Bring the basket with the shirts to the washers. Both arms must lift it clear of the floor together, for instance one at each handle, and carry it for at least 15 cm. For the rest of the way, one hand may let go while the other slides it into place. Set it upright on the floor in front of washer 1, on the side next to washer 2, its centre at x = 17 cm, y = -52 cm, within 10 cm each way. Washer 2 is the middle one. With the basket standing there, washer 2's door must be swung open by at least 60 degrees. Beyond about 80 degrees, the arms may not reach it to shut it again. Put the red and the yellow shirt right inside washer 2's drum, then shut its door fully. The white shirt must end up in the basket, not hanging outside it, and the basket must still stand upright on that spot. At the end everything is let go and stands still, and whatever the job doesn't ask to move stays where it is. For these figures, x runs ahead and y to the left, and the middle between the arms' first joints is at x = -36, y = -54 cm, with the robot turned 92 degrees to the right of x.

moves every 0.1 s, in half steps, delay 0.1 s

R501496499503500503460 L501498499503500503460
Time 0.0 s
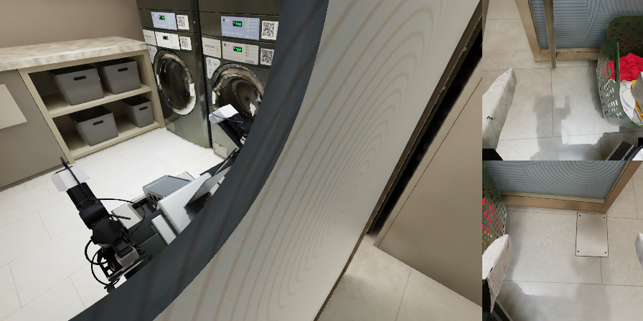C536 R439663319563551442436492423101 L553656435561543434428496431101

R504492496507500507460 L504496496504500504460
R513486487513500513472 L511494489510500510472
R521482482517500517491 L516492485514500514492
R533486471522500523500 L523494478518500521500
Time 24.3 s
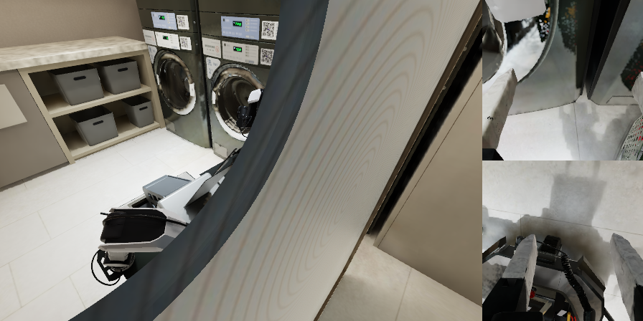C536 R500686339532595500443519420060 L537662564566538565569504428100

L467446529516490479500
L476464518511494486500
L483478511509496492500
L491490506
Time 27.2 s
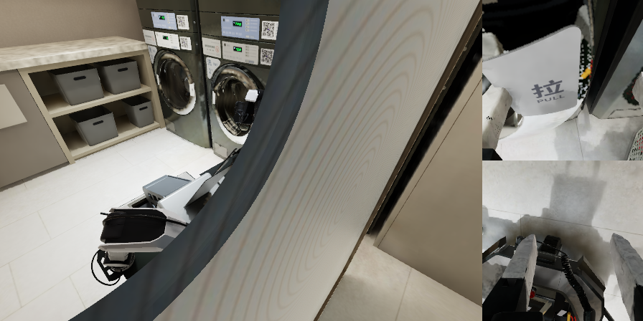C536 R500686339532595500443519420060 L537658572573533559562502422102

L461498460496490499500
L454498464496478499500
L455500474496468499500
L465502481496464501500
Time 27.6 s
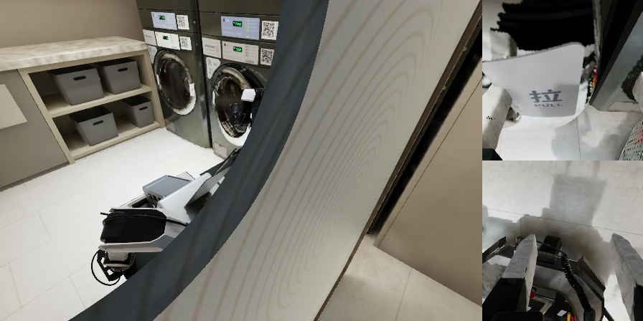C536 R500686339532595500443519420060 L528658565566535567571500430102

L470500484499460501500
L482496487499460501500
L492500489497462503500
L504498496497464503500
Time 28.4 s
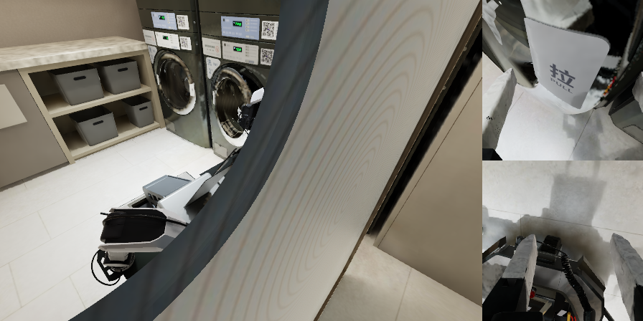C536 R500686339532595500443519420060 L521658564518539590598499481102

L508496511497464503500
L498496510497466503500
L491490508497466503500
L477490494494464500500
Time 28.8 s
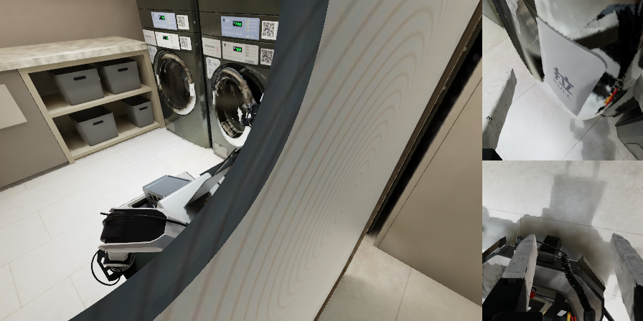C536 R500686339532595500443519420060 L520658565492542591600500509102

L470488484496466499500
L455486468497468500500
L447486460496472501500
L457488467497480500500
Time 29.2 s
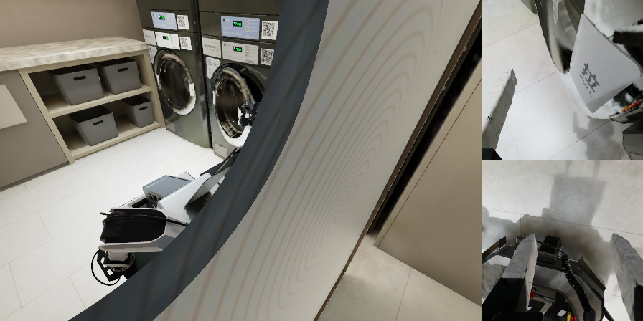C536 R500686339532595500443519420060 L513656561472545585595501531102

L452484466500480497500
L444486460499480499500
L435484454499478499500
L434480455500476500500
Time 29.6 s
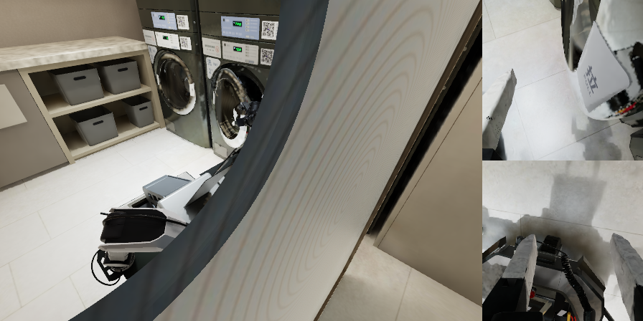C536 R500686339532595500443519420060 L504653555462546580590500543102

L435478457500478500500
L433476457500478500500
L454482470501484499500
L452480474503484500500
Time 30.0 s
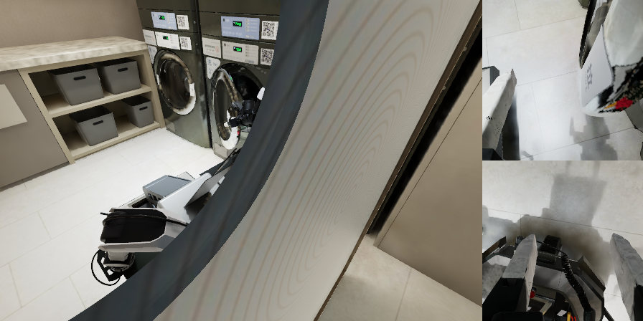C536 R500686339532595500443519420060 L492650547451547573583500555102

L444478474501482501500
L430474465501476501500
L452480477501484501500
L454476481503482503500
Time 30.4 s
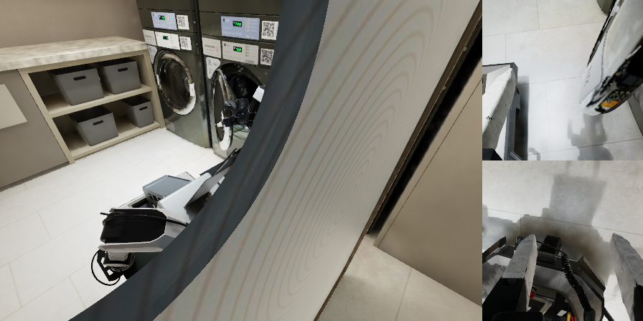C536 R500686339532595500443519420060 L482647542443546567576501564102

L444472480500474503500
L442472481501474501500
L441464485503470506500
L441464485501464507500
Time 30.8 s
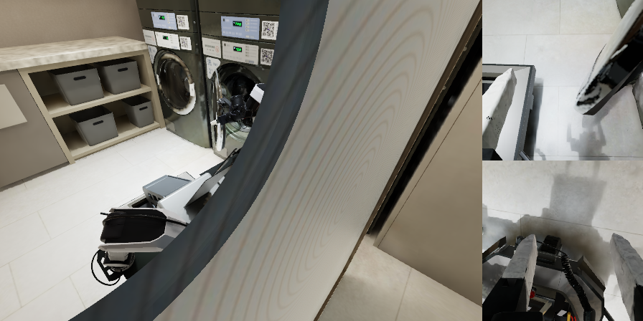C536 R500686339532595500443519420060 L472642538432545558566502575102

L439460489501460510500
L441458496501460510500
L442464501501462510500
L442466506501462510500
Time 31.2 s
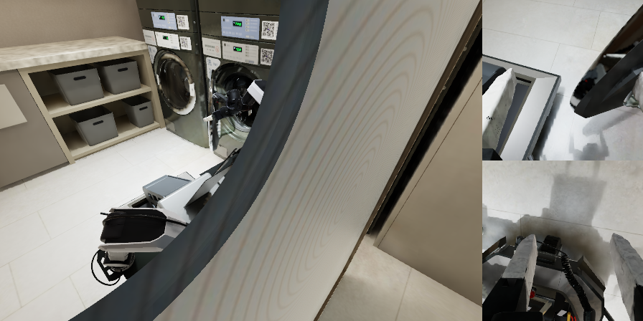C536 R500686339532595500443519420060 L461634536416539537542505591102

L442472509500462508500
L442470515500462508500
L465484512500478506500
L469486514500480506500
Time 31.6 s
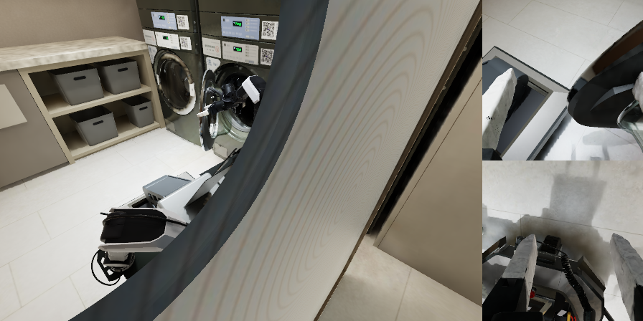C536 R500686339532595500443519420060 L451629537407534516519507598102

L467486507500476506500
L467482515503478506500
L479494510500486503500
L483494508500488503500
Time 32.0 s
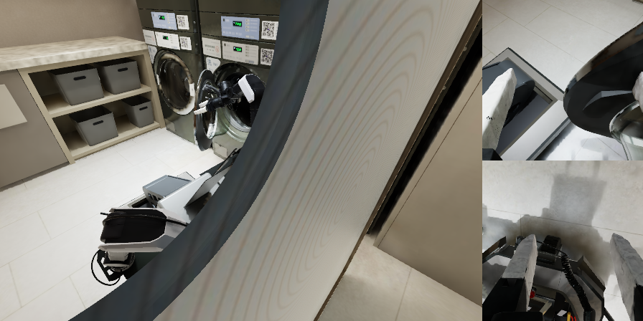C536 R500686339532595500443519420060 L445625539405530502504506600101

L483494505500486503500
L483492508500488503500
L484496507500490503500
L486494505500490503500
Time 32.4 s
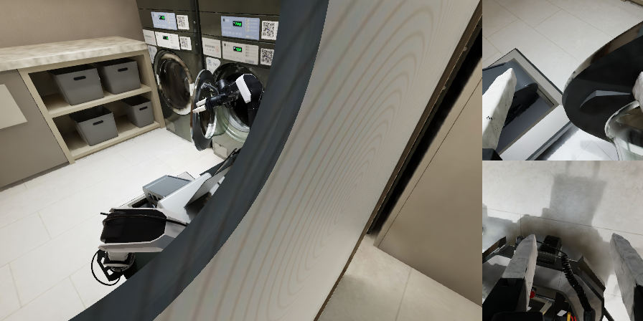C536 R500686339532595500443519420060 L442624540404528494495506600101

L489498503499492501500
L490496504500492503500
L489496503500490503500
L490498504500494503500
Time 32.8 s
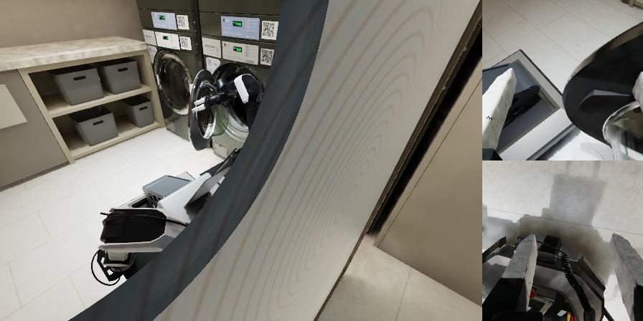C536 R500686339532595500443519420060 L440623541404526488490506599101

L494500503
hold
hold
hold
L511496500500500500460
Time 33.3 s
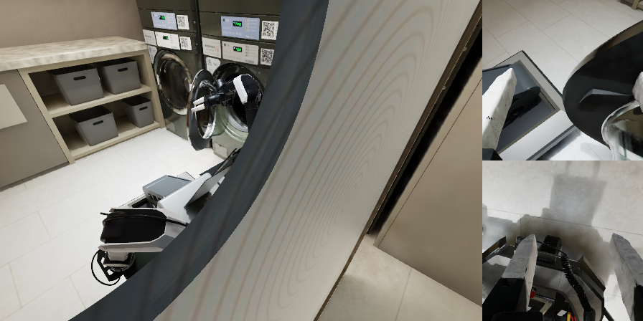C536 R500686339532595500443519420060 L440623542404526487488506599101

L525496503499500499460
L551502503496504496472
L571510506493510496492
L561506505494510497500
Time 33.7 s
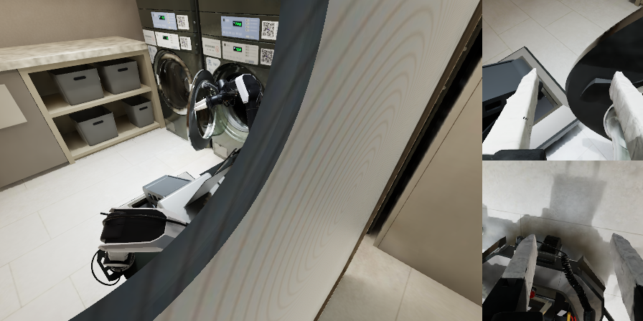C536 R500686339532595500443519420060 L443624541405527486487507599062

L558522496492512491500
L561536491489516489500
L567544485486516489500
L547526493492512494500
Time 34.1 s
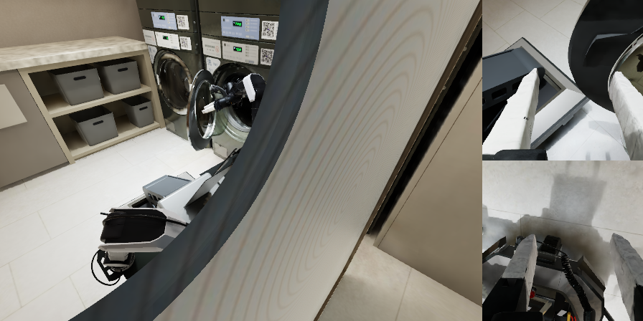C536 R500686339532595500443519420060 L456629540406532493497513599061

L544528491493512493500
L551540486492516489500
L562548484487518487500
L547532491490514493500
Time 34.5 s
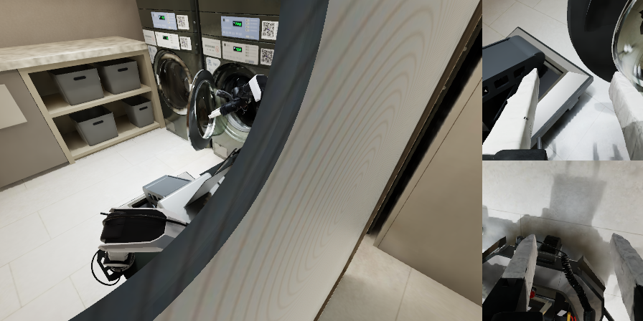C536 R500686339532595500443519420060 L463634538407537498505518598061

L544532488492514494500
L553540485490516490500
L562548481486518489500
L545534489490514493500
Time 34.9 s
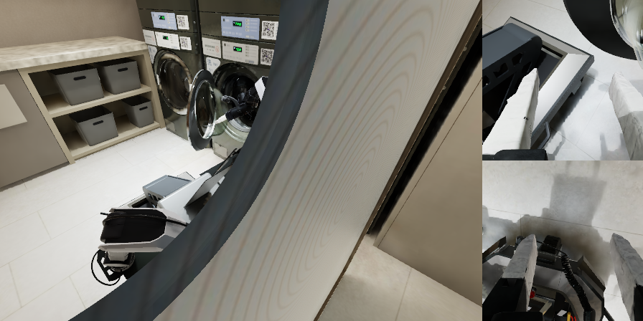C536 R500686339532595500443519420060 L474643535410544505517524595061

L544534488492514494500
L553542485492516491500
L561548479489520489500
L543532486492514491500
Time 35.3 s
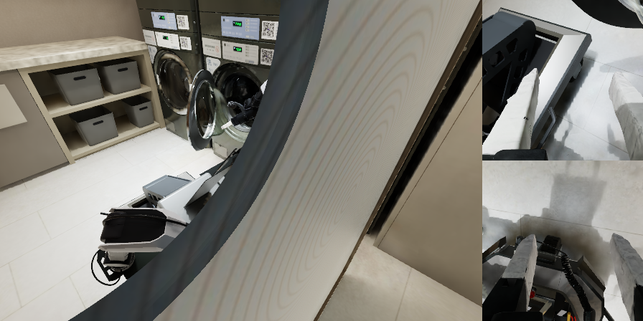C536 R500686339532595500443519420060 L483651533414550511529529591061

L541532485490514493500
L551542484489516491500
L561550479487520490500
L543534486493514493500
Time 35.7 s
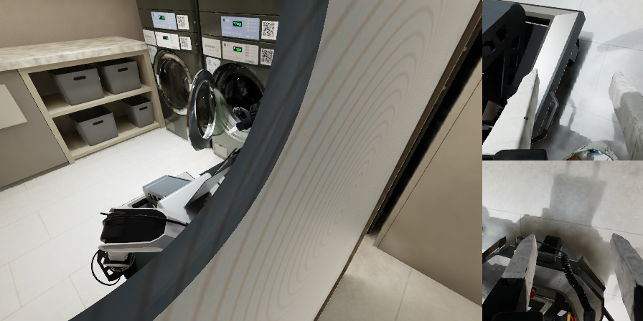C536 R500686339532595500443519420060 L492658530419556516539532586061

L541534485493514493500
L551542484490516490500
L560550478487520490500
L541534485492514494500
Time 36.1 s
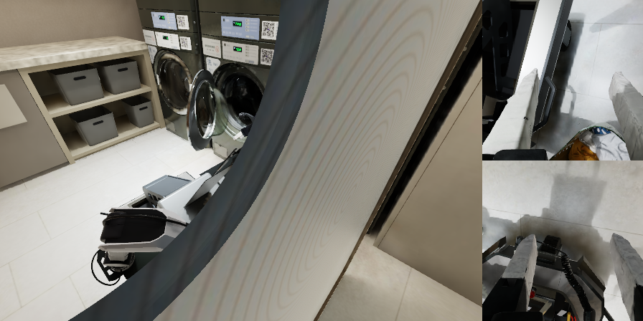C536 R500686339532595500443519420060 L501666527424562521550534580061

L540534483492514494500
L550542482490516490500
L560550475487520490500
L540534483492516494500
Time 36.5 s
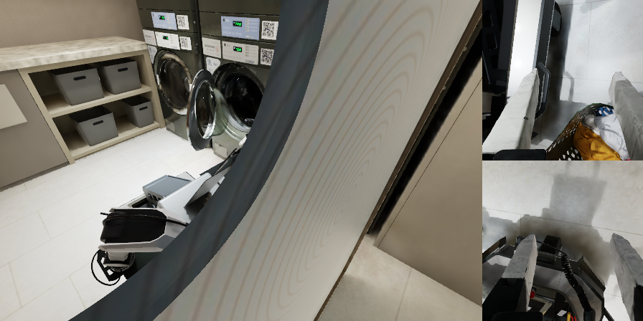C536 R500686339532595500443519420060 L510673523431568524559535572061

L540534483490516493500
L548542481490516490500
L557550475489520489500
L538534482492516494500
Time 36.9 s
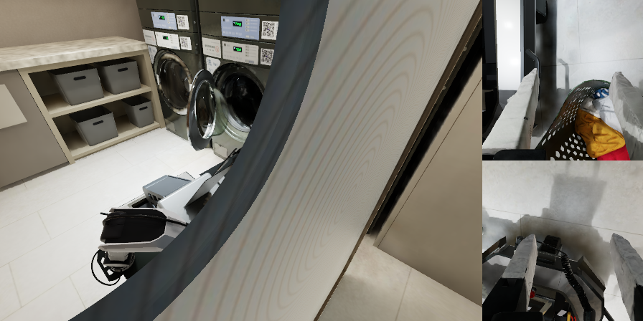C536 R500686339532595500443519420060 L519681520438574527569535563061

L537534481492516494500
L548544478490516490500
L555552471486520489500
L537534481490516493500
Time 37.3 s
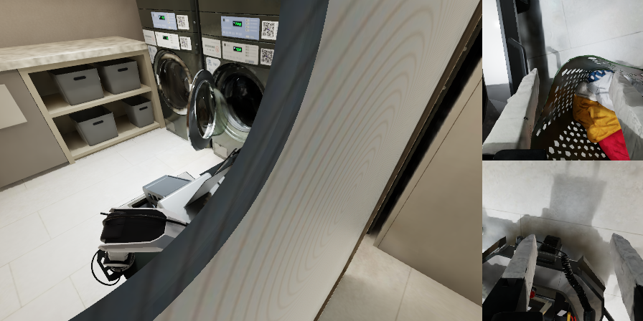C536 R500686339532595500443519420060 L528689517446579529578533553061

L536534479492516494500
L543544475489516491500
L553554468485522490500
L534536478490514493500
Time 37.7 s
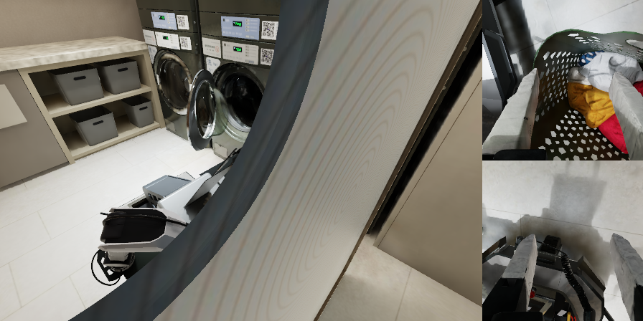C536 R500686339532595500443519420060 L536696513455584529585531542061

L533536476492514494500
L540544472490516490500
L550554465486522489500
L531536475489516494500
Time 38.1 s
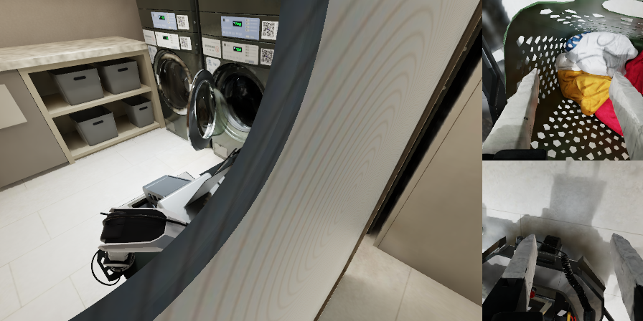C536 R500686339532595500443519420060 L544704508464589528591527531061

L530536473492516494500
L539544468490516490500
L544554459486522489500
L527536473490516496500
